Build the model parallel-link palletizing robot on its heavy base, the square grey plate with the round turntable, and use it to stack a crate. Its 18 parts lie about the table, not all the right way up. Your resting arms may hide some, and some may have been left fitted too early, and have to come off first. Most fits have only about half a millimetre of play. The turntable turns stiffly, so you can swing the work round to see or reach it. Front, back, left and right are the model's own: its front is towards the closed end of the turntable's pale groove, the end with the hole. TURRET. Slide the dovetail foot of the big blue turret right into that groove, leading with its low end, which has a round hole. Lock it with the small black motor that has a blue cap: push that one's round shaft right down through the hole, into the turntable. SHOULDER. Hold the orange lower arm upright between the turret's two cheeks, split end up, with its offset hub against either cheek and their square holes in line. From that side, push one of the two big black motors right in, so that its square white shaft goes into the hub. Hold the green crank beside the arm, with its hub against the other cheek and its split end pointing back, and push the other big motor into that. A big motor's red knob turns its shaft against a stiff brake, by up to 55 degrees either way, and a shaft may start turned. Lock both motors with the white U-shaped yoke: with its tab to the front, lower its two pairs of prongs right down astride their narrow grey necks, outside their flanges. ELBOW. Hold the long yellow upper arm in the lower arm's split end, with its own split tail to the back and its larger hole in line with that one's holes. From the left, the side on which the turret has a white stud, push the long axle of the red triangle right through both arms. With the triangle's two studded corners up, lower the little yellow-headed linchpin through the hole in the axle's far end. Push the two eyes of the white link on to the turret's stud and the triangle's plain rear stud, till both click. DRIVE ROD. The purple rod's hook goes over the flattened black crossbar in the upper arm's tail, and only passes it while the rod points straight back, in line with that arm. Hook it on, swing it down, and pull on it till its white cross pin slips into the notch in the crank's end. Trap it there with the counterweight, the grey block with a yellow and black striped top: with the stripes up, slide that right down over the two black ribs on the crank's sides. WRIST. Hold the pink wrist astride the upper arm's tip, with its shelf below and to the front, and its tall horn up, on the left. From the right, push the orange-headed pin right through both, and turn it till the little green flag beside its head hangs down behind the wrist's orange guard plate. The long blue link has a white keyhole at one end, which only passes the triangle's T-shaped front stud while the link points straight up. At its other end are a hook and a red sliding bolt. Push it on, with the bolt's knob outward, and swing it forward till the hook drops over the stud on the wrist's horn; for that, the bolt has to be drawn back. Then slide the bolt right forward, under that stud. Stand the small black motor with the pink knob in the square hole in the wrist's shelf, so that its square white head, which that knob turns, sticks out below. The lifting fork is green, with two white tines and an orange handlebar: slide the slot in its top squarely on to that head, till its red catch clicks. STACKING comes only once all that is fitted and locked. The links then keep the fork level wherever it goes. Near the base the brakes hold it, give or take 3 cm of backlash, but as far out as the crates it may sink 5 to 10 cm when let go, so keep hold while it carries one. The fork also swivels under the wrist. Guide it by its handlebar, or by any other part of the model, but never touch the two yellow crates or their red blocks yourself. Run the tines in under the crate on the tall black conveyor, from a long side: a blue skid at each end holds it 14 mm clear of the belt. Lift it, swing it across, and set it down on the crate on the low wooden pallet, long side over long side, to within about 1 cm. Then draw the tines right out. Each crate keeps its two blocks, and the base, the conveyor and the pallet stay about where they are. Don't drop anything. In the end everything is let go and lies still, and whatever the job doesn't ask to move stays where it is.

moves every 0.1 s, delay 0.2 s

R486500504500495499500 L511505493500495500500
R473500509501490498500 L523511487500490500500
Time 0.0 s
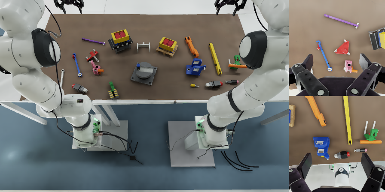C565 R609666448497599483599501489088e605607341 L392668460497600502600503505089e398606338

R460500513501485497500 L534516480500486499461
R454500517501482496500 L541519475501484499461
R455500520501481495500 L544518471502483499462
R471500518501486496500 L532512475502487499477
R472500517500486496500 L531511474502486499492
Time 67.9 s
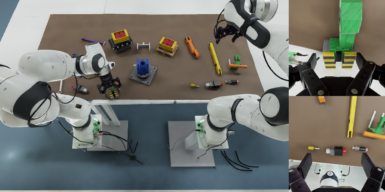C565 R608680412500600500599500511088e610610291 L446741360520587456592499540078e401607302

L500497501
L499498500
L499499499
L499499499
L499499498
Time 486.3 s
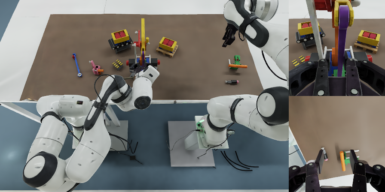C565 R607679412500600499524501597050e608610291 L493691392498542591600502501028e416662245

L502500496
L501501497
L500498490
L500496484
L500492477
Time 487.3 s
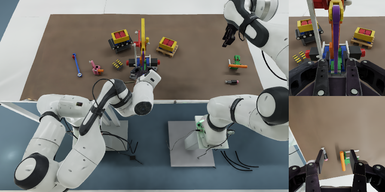C565 R607679412500600499524501597050e608610291 L495688382500544590600502499028e408663243

L465465482490511523500
L462467486488512525500
L461471489487513525540
L461474490486514525540
L463476490486515525540
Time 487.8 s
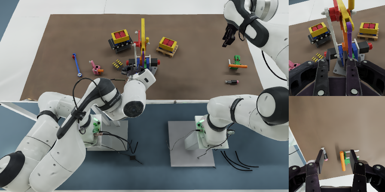C565 R607679412500600499524501597050e608610291 L484673373498550587597522490028e392660244

L464477490485515525538
L464478494485516525525
L464478498485517525513
L463483507485517524500
L463488513484518524500
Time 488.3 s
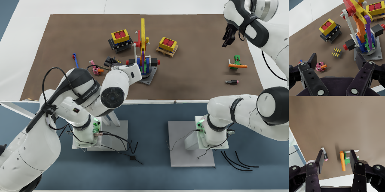C565 R607679412500600499524501597050e608610291 L468661368495560580585545471077e378655248

L476496514487514518500
L479502520487514518500
L478505526486515519500
L484507523488512517500
L483511528487514517500
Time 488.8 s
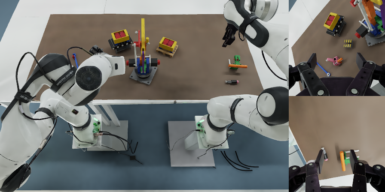C565 R607679412500600499524501597050e608610291 L454654371494568573567557453078e370651253

L482515532486516518500
L488515527488514515500
L489523530486515515500
L491530533486517517500
L495528528488515514500
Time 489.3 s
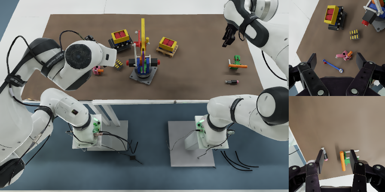C565 R607679412500600499524501597050e608610291 L445654380491574567550561438078e367645258

L500535529487516514500
L504541530487518515500
L506535525489515513500
L509541525488517513500
L512544525487519514500
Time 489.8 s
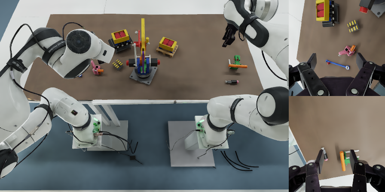C565 R607679412500600499524501597050e608610291 L441663388489580559529559425078e366637264

L511538521490516512500
L511542522488517512500
L512546523487519513500
L510538520489516511500
L510543522488517511500
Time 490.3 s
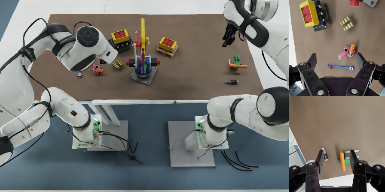C565 R607679412500600499524501597050e608610291 L443674394488585552508553415078e367628272

L511546523487519512500
L509540520489516510500
L510544522488517510500
L510547523487519511500
L509540520489516509500
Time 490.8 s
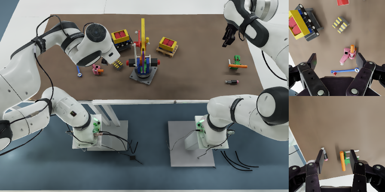C565 R607679412500600499524501597050e608610291 L445685399487589544487542410078e371620282

L509544521487517510500
L510547523486519510500
L509538521489516509500
L509541524488518509500
L510545525487519509500
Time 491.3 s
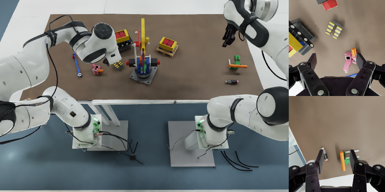C565 R607679412500600499524501597050e608610291 L446698404486592536466529411078e376613293

L508538522489516508500
L508543524488517508500
L508545525487519508500
L507539523489516507500
L506540522489515506500
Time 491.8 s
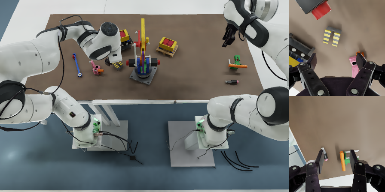C565 R607679412500600499524501597050e608610291 L449709409484595528447516417078e383608305

L506538520490513506500
L505536518490513505500
L504531516492510504500
L503529514493507503500
L502526512495505502500
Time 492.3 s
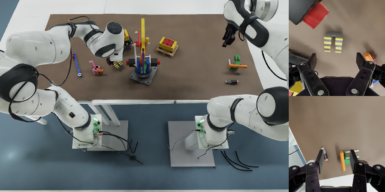C565 R607679412500600499524501597050e608610291 L450719414483596522433505426078e391605316

L502525510495504501500
L501524509496503501500
L500523509496503501500
L499524509496503501500
L499523509496503501500
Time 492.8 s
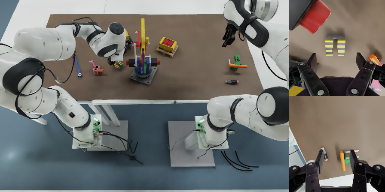C565 R607679412500600499524501597050e608610291 L451723416482596520430502428078e394605320

L499521508496502501500
L499519508496502501500
L499517507497502501500
L499515507497502501500
L499515507497502501500
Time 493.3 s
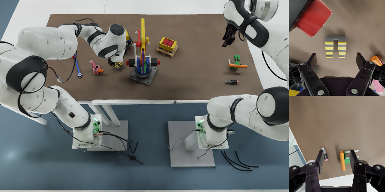C565 R607679412500600499524501597050e608610291 L451726416482596519430501429078e396605322

L498514507497502501500
L499514506497501501500
L500511505
L501507502
L502503500
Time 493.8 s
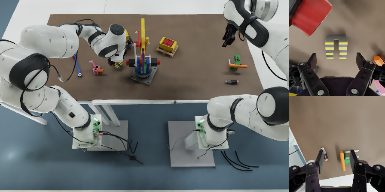C565 R607679412500600499524501597050e608610291 L450728418482597518429500430078e397605324

L501499498
L501497497
L500497497
L500497497
L499497497
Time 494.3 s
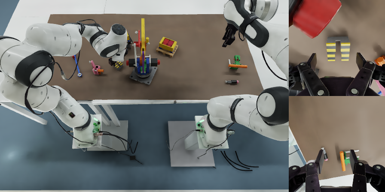C565 R607679412500600499524501597050e608610291 L450730419481597517429498430078e400605327

L499497497
L499497497
L499497497
L499497497
L499497497
L499498497
L498500496
L498501496
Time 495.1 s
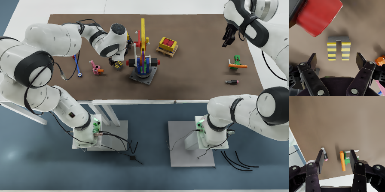C565 R607679412500600499524501597050e608610291 L451729419482597517429499430078e399605327

L498501497
L499501498
hold
hold
hold
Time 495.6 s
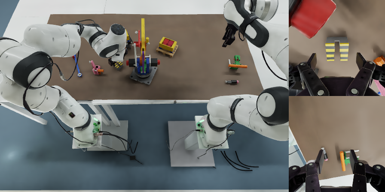C565 R607679412500600499524501597050e608610291 L450729418482597517429499430078e399605326

hold
L498509502
L496517503
L495519504
L495523507
L495523511
L495524513
L496523515
